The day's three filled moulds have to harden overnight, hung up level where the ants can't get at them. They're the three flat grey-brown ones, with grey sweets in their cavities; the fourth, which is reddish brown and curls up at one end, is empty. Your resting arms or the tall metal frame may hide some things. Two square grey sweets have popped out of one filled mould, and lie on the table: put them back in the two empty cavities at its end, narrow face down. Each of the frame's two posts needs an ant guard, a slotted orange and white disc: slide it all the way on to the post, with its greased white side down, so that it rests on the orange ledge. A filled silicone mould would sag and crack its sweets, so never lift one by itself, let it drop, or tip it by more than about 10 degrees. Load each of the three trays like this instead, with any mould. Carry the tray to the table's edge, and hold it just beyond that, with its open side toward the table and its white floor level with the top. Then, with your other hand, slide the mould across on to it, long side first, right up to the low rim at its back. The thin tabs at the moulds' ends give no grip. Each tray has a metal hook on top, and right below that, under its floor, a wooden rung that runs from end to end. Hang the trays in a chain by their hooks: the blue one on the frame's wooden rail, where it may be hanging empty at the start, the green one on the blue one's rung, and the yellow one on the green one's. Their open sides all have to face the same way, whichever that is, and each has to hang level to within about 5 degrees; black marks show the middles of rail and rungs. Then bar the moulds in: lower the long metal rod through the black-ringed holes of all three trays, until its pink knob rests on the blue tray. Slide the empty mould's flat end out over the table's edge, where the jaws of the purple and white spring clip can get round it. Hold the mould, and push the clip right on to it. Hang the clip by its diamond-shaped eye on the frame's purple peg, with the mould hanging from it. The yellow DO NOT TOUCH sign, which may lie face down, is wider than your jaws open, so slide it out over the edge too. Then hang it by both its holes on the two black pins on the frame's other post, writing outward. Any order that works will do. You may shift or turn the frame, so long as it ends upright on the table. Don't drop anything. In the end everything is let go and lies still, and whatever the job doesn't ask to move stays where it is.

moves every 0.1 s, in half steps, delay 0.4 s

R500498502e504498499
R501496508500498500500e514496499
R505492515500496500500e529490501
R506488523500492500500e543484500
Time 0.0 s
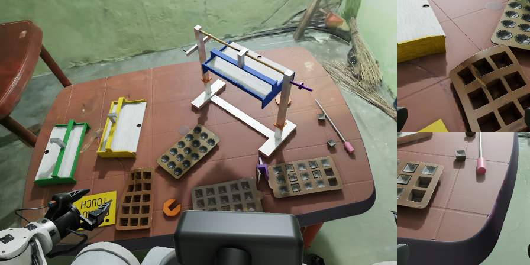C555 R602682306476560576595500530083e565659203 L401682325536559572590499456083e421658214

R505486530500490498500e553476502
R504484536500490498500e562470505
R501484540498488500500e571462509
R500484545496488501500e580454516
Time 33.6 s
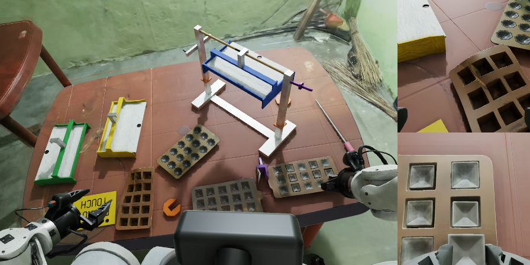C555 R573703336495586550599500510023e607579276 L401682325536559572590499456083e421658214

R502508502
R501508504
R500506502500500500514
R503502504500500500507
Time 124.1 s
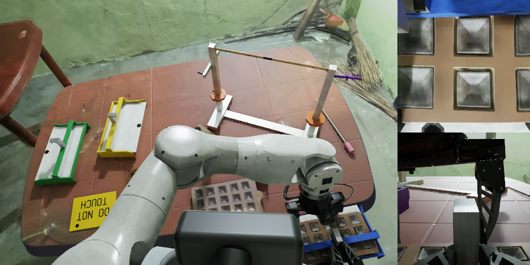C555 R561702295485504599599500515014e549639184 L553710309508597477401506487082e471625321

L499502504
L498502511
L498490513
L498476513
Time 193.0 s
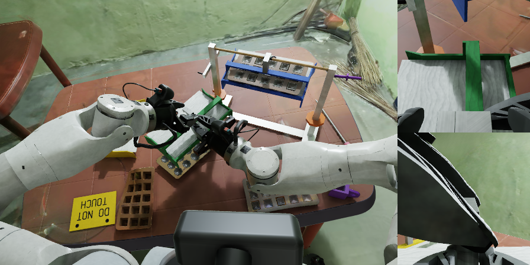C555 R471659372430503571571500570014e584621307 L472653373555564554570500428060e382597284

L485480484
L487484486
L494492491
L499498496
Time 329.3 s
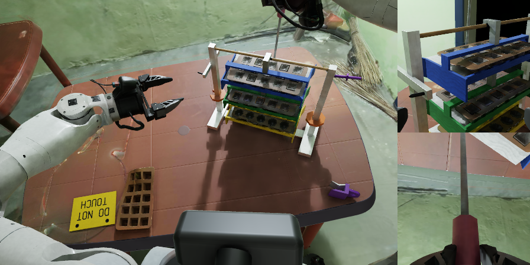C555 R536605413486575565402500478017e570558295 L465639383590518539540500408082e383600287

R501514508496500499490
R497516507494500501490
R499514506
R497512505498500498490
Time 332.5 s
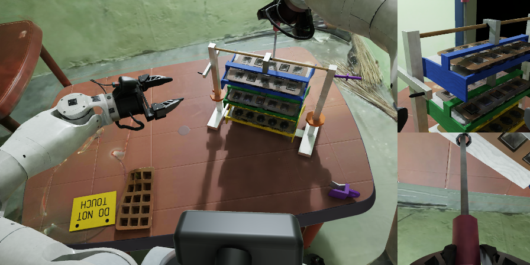C555 R535617417486579560403500476017e561560301 L465639383590518539540500408082e383600287

R504524501500480500490
R502524502500480500490
R500524502500476500490
R504524501500482500490
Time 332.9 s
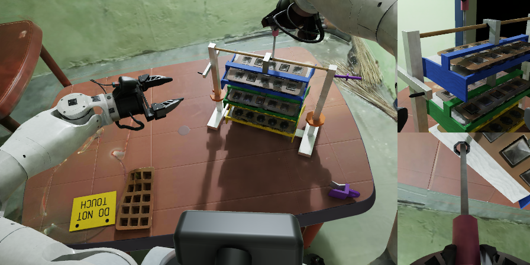C555 R534621416477579557407500463017e564563302 L465639383590518539540500408082e383600287

R502520502500484500490
R500520500500480500490
R502522502500480500490
R500516502500488500490
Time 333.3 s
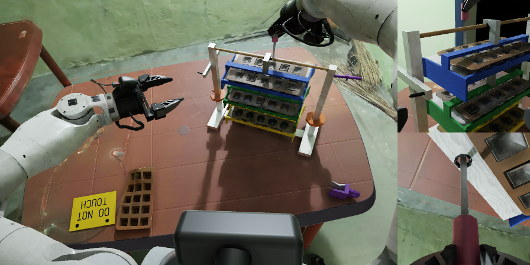C555 R535627416467579551416500446017e565567305 L465639383590518539540500408082e383600287

R500512502500490500490
R498512500500486500490
R500516500500486498490
R500514500500488498490
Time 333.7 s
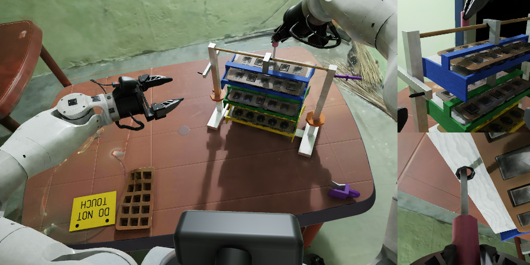C555 R535631416460579547423500436017e565572308 L465639383590518539540500408082e383600287

R500512500500488500490
R500508502500492500490
R500508502
R498506502
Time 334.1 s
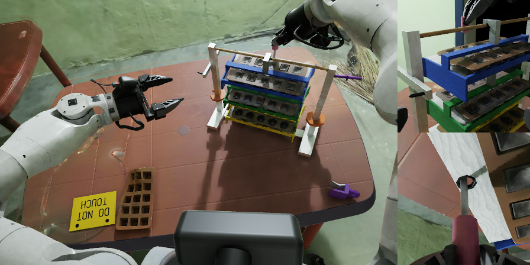C555 R535634416457579543429500430017e565575310 L465639383590518539540500408082e383600287

R498506500
R498506500
R498506500
R498506500
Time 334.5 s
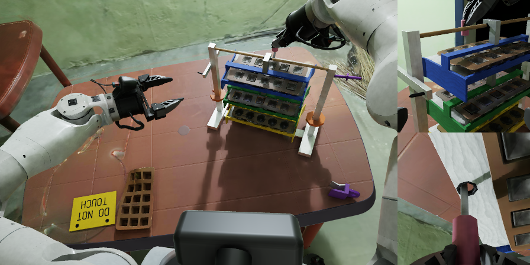C555 R535636416454579540433499426017e564579311 L465639383590518539540500408082e383600287

R498508500
R498508500
R500508498
R500506498
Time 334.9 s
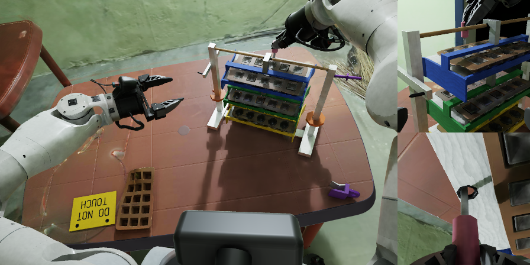C555 R535637416454579541433500426017e564579311 L465639383590518539540500408082e383600287

R498506500
R498504500
R498506500
R498506500
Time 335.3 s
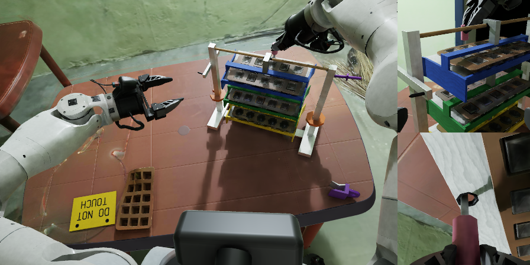C555 R535638416454579541433500426017e564579312 L465639383590518539540500408082e383600287

R498506500
R498504500
hold
hold
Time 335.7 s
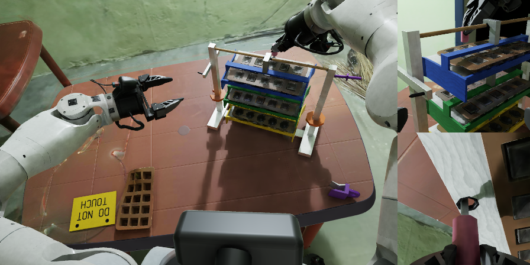C555 R535639416455579541433500426017e564580312 L465639383590518539540500408082e383600287

hold
hold
R498504498
R498508498
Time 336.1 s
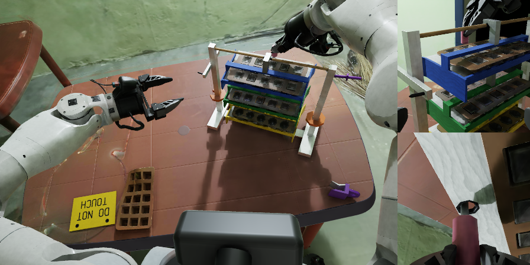C555 R535640416454579540433500426017e564580312 L465639383590518539540500408082e383600287

R498508498
R498508498
R498512498
R498512498
R500506498500500500514
R500502498500500500514
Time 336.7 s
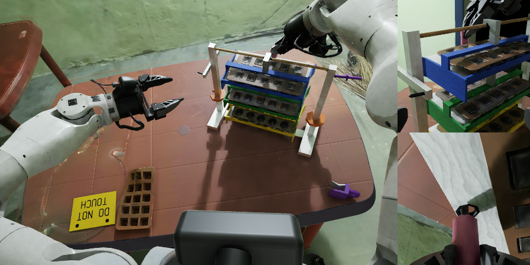C555 R535641416455579541433500426017e565580312 L465639383590518539540500408082e383600287

R498498500500500500512
hold
hold
hold
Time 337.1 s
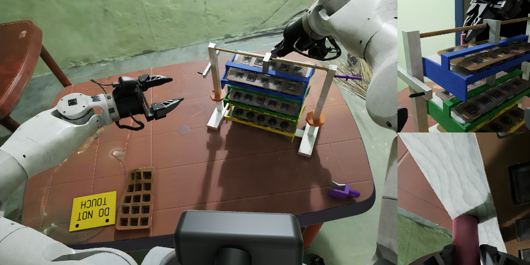C555 R535643416455579541433500426023e565580312 L465639383590518539540500408082e383600287

hold
R505490493
R510480488
R516474487
R516476487
R513486492
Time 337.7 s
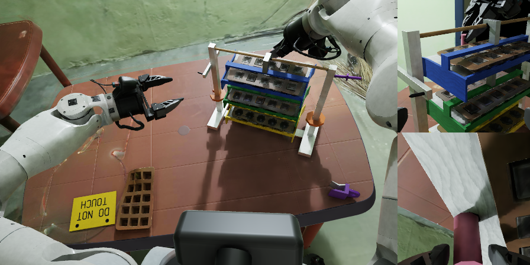C555 R535643416455579541433500426029e565580312 L465639383590518539540500408082e383600287

R513486492
R516482487
R520476486
R518476487
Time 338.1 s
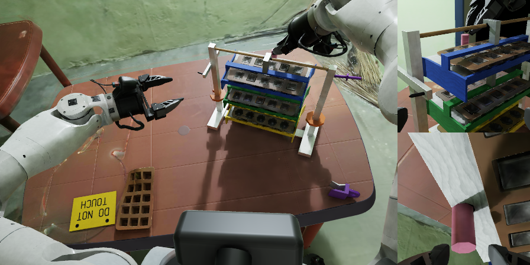C555 R536638414454579541433500426029e567576309 L465639383590518539540500408082e383600287

R513486492
R508494497
R504500497
R504500497
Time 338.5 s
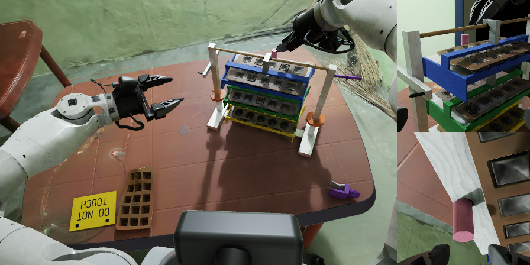C555 R539634412454579541433500426029e568573307 L465639383590518539540500408082e383600287

R504502499
R506502499
R506502499
R506502499
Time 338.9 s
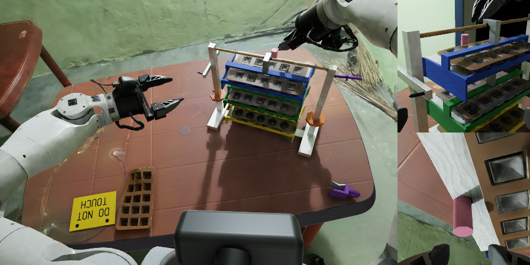C555 R539633411454579541433500426029e569572307 L465639383590518539540500408082e383600287

R504500501
R504500501
hold
hold
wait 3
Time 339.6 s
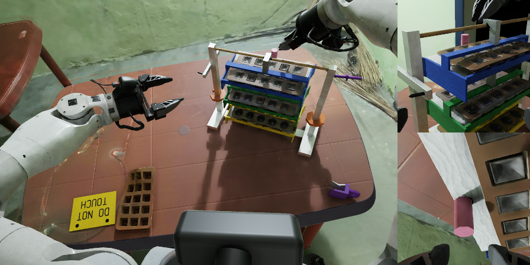C555 R540633411455579541433500426029e569572306 L465640383590518539539500408082e383600286

hold
L500504498e500500498
L495514493501502506500e499496496
L485528484503506514500e499492494
L475540476504508520500e499488492
L464552470504510524500e498484490
L454562462503514526500e498482490
L443570455501516530500e498482488
L432574449500516535500e497480486
L422574441498518535500e497478482
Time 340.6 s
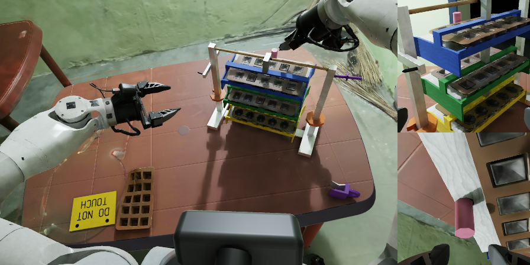C555 R540633411455579541433500426029e569572306 L461647379590528535535506406082e382598285

L413574435496518535500e497480482
L404574430494518534500e496480480
L401568425492518532500e496482478
L401562423490516532500e496484478
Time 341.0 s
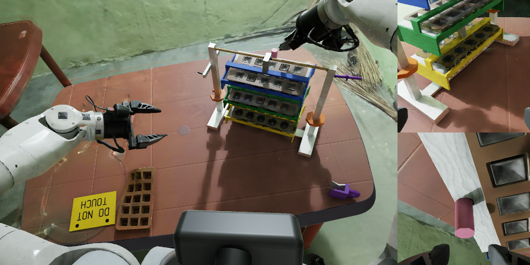C555 R540633411455579541433500426029e569572306 L448662368584548525521513403082e382594283

L404552422491516528500e496484476
L411544425490514524500e496488480
L421536433487512521500e497490482
L437526442491510516500e497492486
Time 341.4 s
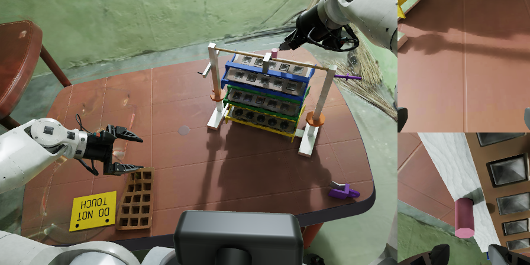C555 R540633411455579541433500426029e569572306 L428678352573568511505510401082e381591278

L452518458494506511500e497494486
L473508474495504507500e499496492
L488502492e500498498
hold
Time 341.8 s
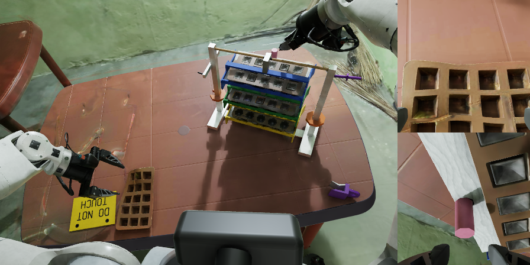C555 R540633411455579541433500426029e569572307 L411687337561579498494502400082e380589275

hold
hold
hold
L498512498
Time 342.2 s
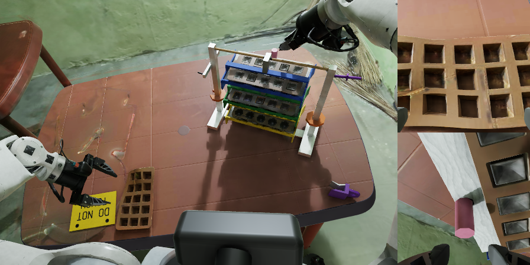C555 R540633411455579541433500426029e569572307 L406689333557582494491499400082e380588273

L496522499
L498530498
L496530503
L496520501
L496520501
L496524501
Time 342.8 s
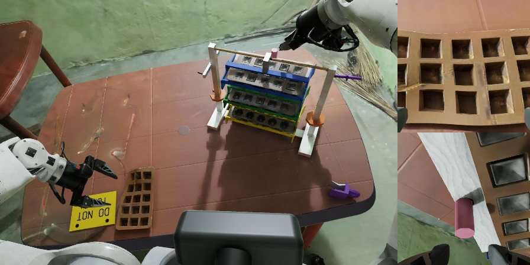C555 R540633411455579541433500426029e569572307 L406692332557582494490499400083e379591273

L497528496
L496524499
L496522499
L498514498
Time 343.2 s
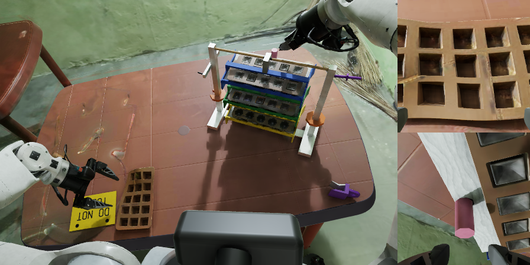C555 R540633411455579541433500426029e569572307 L405696333557582494491500400083e378596273

L498512500
L498514502
L498516500
L498512500
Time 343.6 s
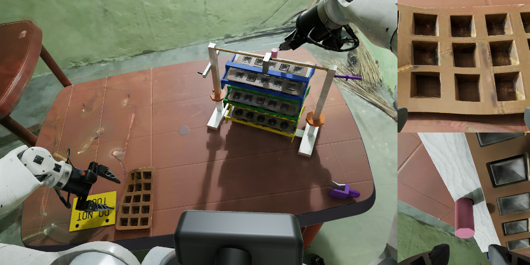C555 R540633411455579541433500426029e569572307 L404701332557582494491499400083e378600273

L498510500
L500510502
L500510502
L500510502
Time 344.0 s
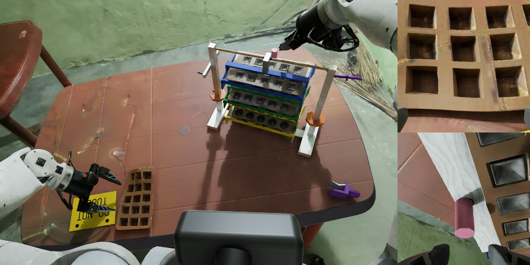C555 R540633411455579541433500426029e569572307 L404704332557582494491499400083e378601275

L498508502
L498504502
L500504502
L500506502
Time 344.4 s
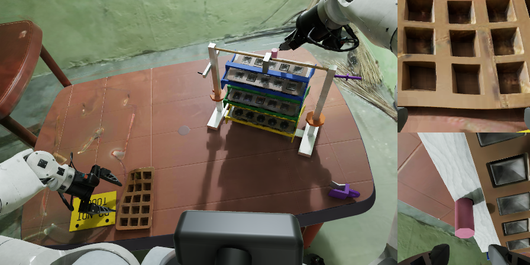C555 R540633411455579541433500426029e569572307 L404706332557582494491499400083e379600277

L500506502
L500506502
L500506502
L500508502
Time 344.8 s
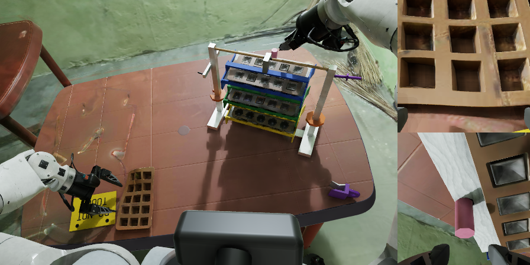C555 R540633411455579541433500426029e569572307 L404707332557582494491499400083e379600278

L500506502
L500504502
L500504502
L500506502
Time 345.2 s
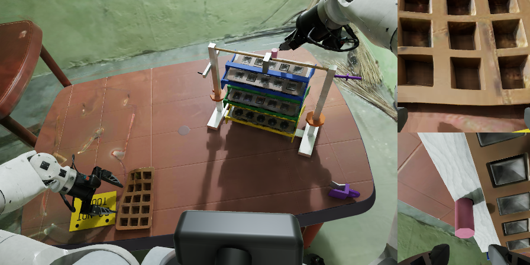C555 R540633411455579541433500426029e569572307 L404708332557582494491499400083e380600280

L500506502
hold
hold
hold
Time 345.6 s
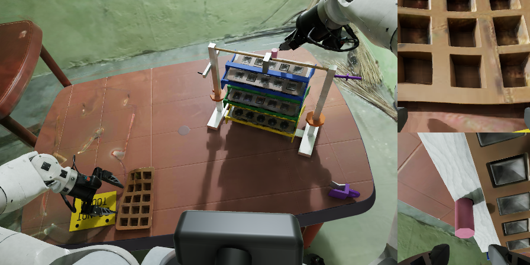C555 R540633411455579541433500426029e569572307 L404710332557582494491499400083e380600281

hold
hold
hold
hold
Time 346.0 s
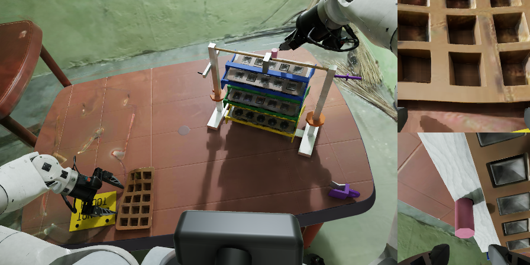C555 R540633411455579541433500426029e569572307 L404710332557582494491499400083e380600281

L512500500
L524500500
L530500499
L530500499
L530500499
L530500499
L530500497
L530500497
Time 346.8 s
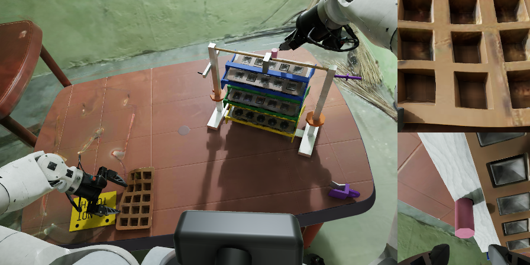C555 R540633411455579541433500426029e569572307 L407710333557582494491499400083e380600281

L532500498
L526500499
L526498499
L528500499
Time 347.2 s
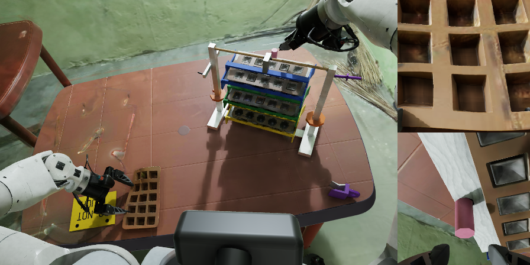C555 R540633411455579541433500426029e569572307 L414710333557582494491499400083e380599281

L532498498
L528500497
L526500499
L528500499
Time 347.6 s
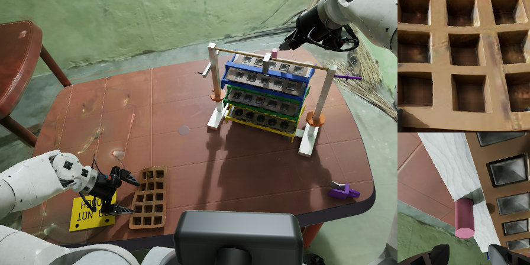C555 R540633411455579541433500426029e569572307 L419710333557582494491499400083e381599282

L532500498
L528500497
L526500497
L528500497
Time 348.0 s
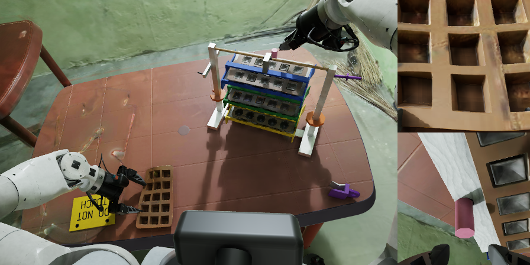C555 R540633411455579541433500426029e569572307 L425710333557582495491500400083e381598283

L532498498
L528500497
L526500497
L528500497
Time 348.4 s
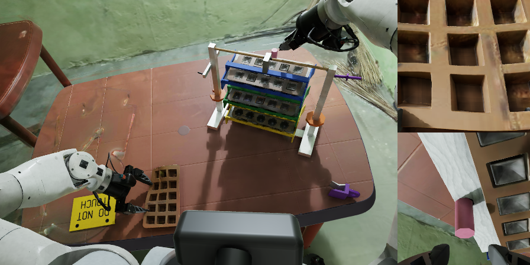C555 R540633411455579541433500426029e569572307 L430710333557582495491499400083e382597285

L532500498
L528500497
L526500497
L528500497
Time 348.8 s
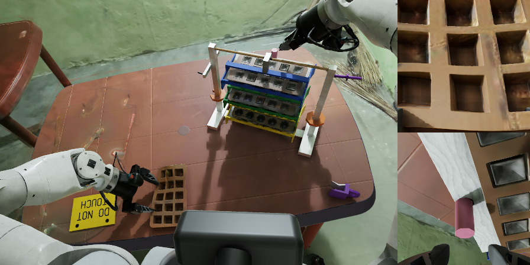C555 R540633411455579541433500426029e569572307 L436710333557582495491499400083e383597287

L530500497
L526500497
L526500497
L530500497
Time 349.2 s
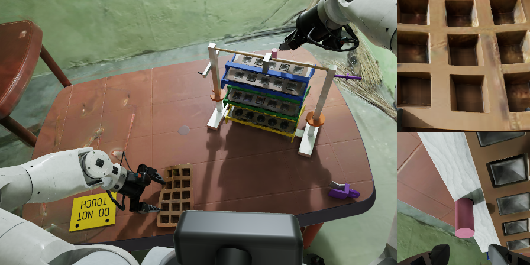C555 R540633411455579541433500426029e569572307 L441710333557582495491500400083e384596289

L532500496
L526500497
L526500497
L528500497
